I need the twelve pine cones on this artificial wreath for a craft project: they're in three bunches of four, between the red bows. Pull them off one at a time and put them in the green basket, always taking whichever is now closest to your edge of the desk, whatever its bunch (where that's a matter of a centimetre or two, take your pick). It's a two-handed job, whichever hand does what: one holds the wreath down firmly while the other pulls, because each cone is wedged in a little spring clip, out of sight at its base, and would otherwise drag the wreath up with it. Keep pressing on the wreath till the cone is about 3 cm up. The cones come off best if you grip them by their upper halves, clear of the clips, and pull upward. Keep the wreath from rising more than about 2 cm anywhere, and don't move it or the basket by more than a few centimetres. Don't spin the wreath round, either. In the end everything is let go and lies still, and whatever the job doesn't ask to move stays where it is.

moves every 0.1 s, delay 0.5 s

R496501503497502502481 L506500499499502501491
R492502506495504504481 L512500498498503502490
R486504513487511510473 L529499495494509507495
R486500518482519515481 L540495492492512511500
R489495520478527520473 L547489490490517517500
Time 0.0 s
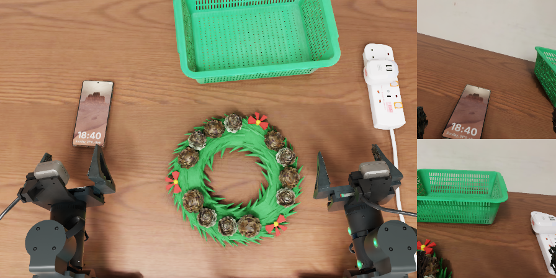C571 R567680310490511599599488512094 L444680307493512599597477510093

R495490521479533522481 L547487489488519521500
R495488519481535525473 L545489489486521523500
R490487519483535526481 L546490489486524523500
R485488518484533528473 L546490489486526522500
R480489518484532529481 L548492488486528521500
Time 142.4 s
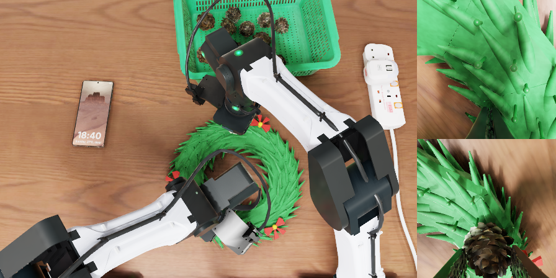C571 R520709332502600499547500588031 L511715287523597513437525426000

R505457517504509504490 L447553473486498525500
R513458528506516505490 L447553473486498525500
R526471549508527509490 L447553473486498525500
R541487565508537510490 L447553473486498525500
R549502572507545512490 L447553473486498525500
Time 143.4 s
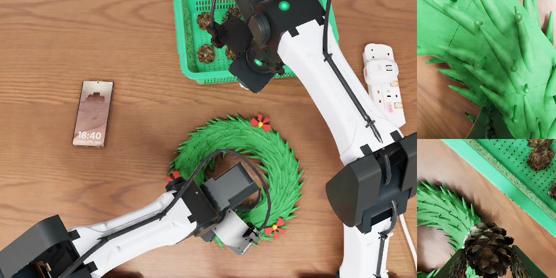C571 R527681348491598516569494572031 L511715287523597513437525426000

R525565544501538512490 L447553473486498525500
R519579531498533509490 L447553473486498525500
R516581515494523505490 L447553473486498525500
R515578508492515501490 L447553473486498525500
R514562504492509498490 L447553473486498525500
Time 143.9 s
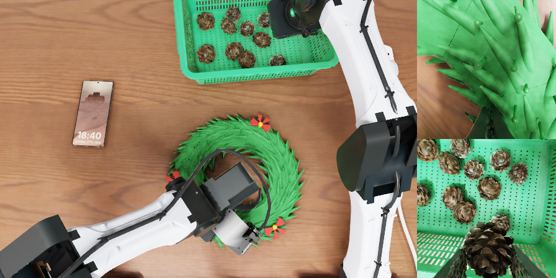C571 R542683377488591539598504521031 L511715287523597513437525426000

R514549502494507497490 L447553473486498525500
R514536501496505497490 L447553473486498525500
R514530500496505497490 L447553473486498525500
R514529498495504496490 L447553473486498525500
R514528498495504496490 L447553473486498525500
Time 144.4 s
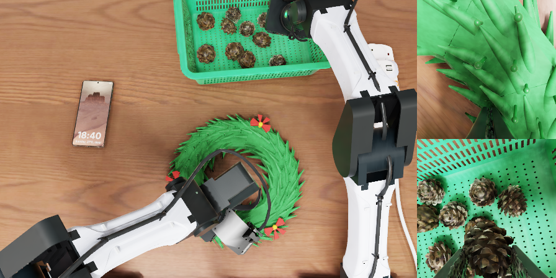C571 R543704389488589545598517493031 L511715286523597513437525426000

R514528498495504496490 L447553473486498525500
R514528498495504496490 L447553473486498525500
R514528498495504496490 L447553473486498525500
R514528498495504496490 L447553473486498525500
R514528498495504496490 L447553473486498525500
R512524498496503497490 L447553473486498525500
R510514499498503498490 L447553473486498525500
R507506500 L447553473486498525500
R504504500 L447553473486498525500
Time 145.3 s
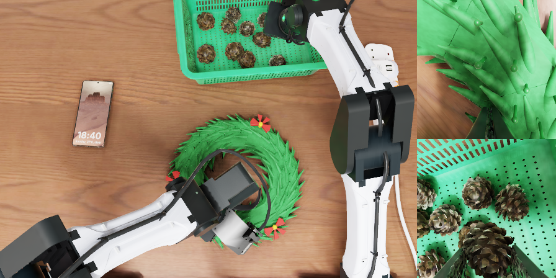C571 R543707390489588545598517491031 L511715286523597513437525426000

R503504500 L447553473486498525500
R503504500 L447553473486498525500
R503504500 L447553473486498525500
R503504500 L447553473486498525500
R502504500 L447553473486498525500
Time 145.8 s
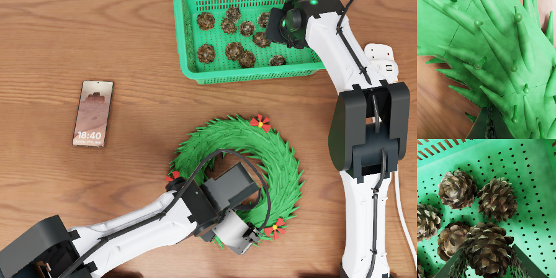C571 R546712390492590542598514488031 L511715286523597513437525426000

R502503500 L447553473486498525500
R501502500 L447553473486498525500
L447553473486498525500
L447553473486498525500
L447553473486498525500
L447553473486498525500
L447553473486498525500
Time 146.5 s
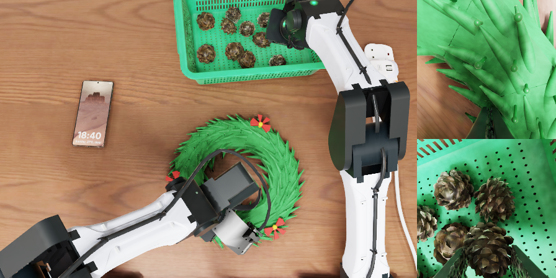C571 R546713390493590542598514487031 L511715286523597513437525426000

L447553473486498525500
L447553473486498525500
L447553473486498525500
L447553473486498525500
L447553473486498525500
R500505500 L447553473486498525500
R500510500 L447553473486498525500
R500511499 L447553473486498525500
R500509498 L447553473486498525500
R500504499499500500520 L447553473486498525500
R500500500500500500520 L447553473486498525500
R500498501500500500517 L447553473486498525500
R500498501 L447553473486498525500
R500498501 L447553473486498525500
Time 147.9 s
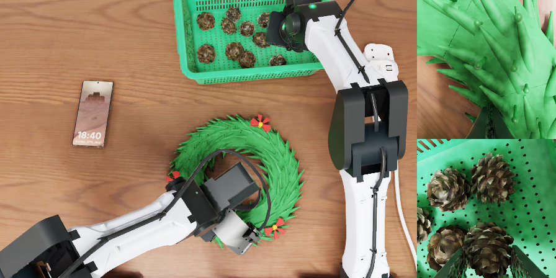C571 R546716390493590542598514487031 L511715286523597513437525426000

R500497501 L447553473486498525500
R500484501 L461537481490498518500
R500472501 L475522490494498512500
R499453504 L489507498499498505500
R498436510505499501500 L501494506502498500500
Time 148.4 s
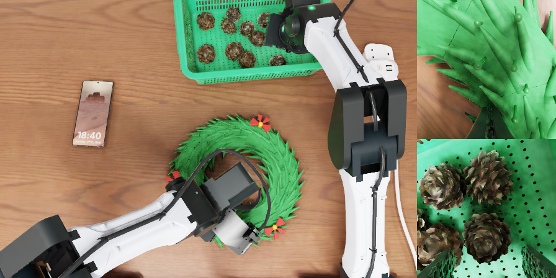C571 R546717389493591542598514487050 L511715286523597513437525426000

R499422506507499501500 L499491505
R500415500507499501500 L498485505
R505422481506499501509 L500467506
R508424470509499502509 L504450509503498498500
R511439456508499502513 L498436515505498495523
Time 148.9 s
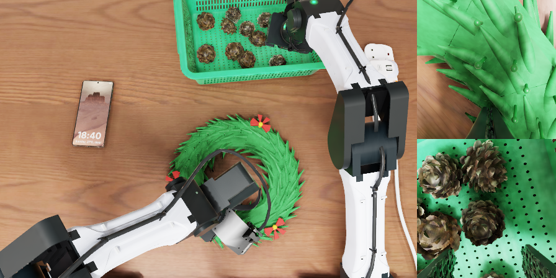C571 R547710387494593537598512486050 L511715286523597513437525426000

R511452454508498502509 L487431518506498495523
R508467458505498501512 L471447520505498496538
R506476464503497501508 L465463520504500496524
R502480476504497501512 L466479517503501497540
R501479484505497501509 L471486513502503498538
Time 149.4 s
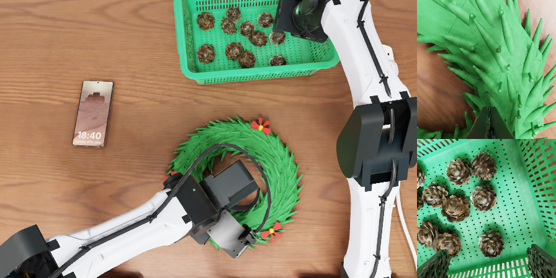C571 R550693380495593537598512485061 L507706284517598509436518425004

R498478491505497501505 L479493508501503499522
R497478495505497501500 L484498505
R497478498505497501500 L491501502
R497479498505497501500 L495502500
R497478498505497501500 L497502500
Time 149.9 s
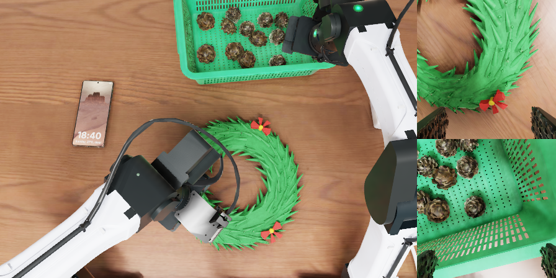C571 R554687365495592538598512484083 L492688290520597515440524424079

R497478498505497501500 L497502500
R497478498505497501500 L497502500
R497478498505497501500 L497502500
R497478498505497501500 L497502500
R497481499504497501500 L497502501
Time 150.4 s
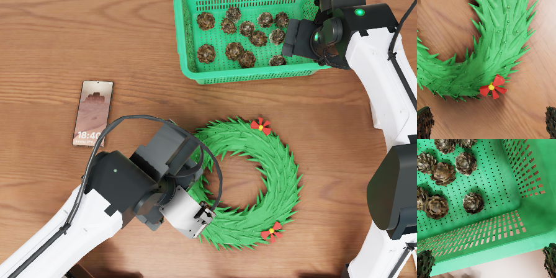C571 R554687364495592538598512484084 L489687291521597515438525426083

R497489499502498501500 L497502501
R498497500 L498502501
R498499500 L498502500
L499502500
R498499500
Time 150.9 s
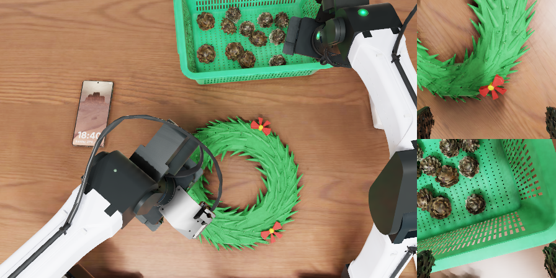C571 R554683364495591541598513485084 L489687291521597515437525426083

hold
R498499501
R498499501
R499499502
R499499502
R499499502
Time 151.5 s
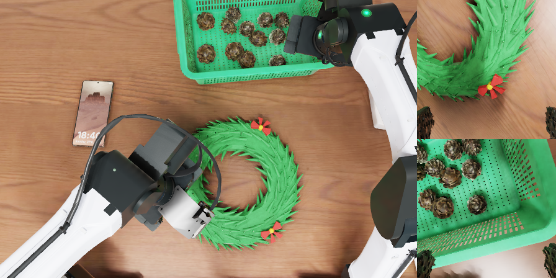C571 R554682363494591542598513486084 L489688291521597514438525426083

R499499502
R499498502
R499499502
R499499502
R499499502
R499499502
R499499502
R499499502
R499499502
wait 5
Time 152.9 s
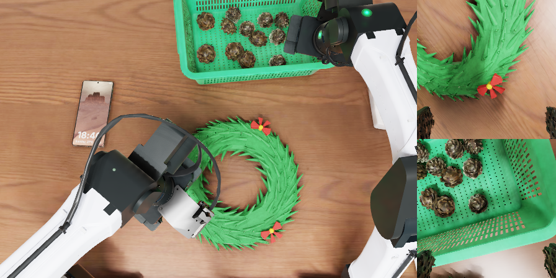C571 R554681363494591542598513486084 L488688291521597514438524426083

hold
hold
hold
hold
hold
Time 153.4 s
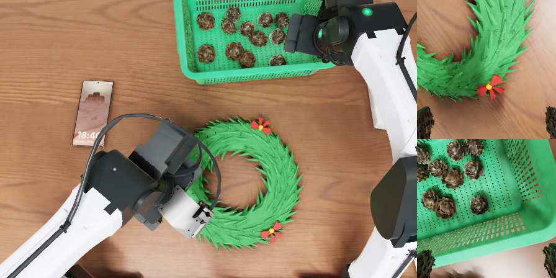C571 R554681364493590542598513487084 L488688291521597514438524425083

done
